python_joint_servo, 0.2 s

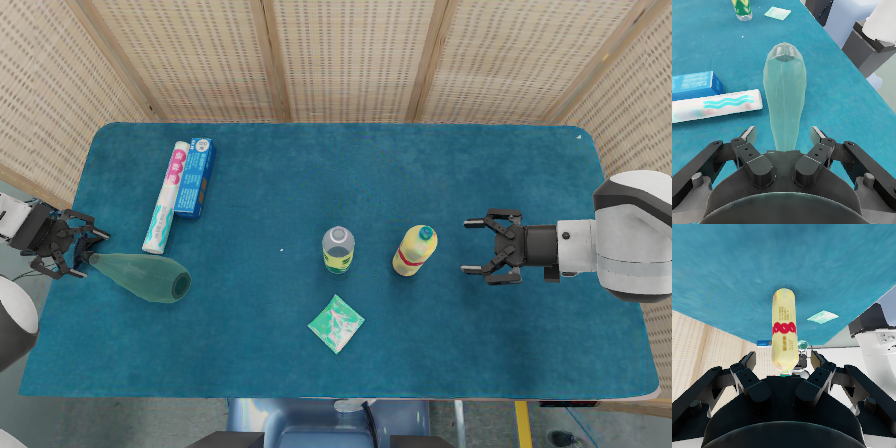R joints -39 13 13 -132 57 107 -8, 475 -273 186, 14 85 -50, -99 16 0, 85. L joints 23 42 20 -94 -32 98 117, 471 530 74, -17 -58 -80, -96 28 1, 85. Camera 244 -20 890, 36 1 -93, 2 -100 0
right.servo_j([-0.673, 0.223, 0.218, -2.300, 0.994, 1.865, -0.146])
right.gripper.move(0.085)
left.servo_j([0.402, 0.728, 0.342, -1.642, -0.555, 1.705, 2.050])
left.gripper.move(0.085)

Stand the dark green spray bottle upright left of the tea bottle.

right.servo_j([-0.671, 0.220, 0.220, -2.304, 0.996, 1.869, -0.147])
left.servo_j([0.382, 0.713, 0.334, -1.723, -0.564, 1.789, 2.061])
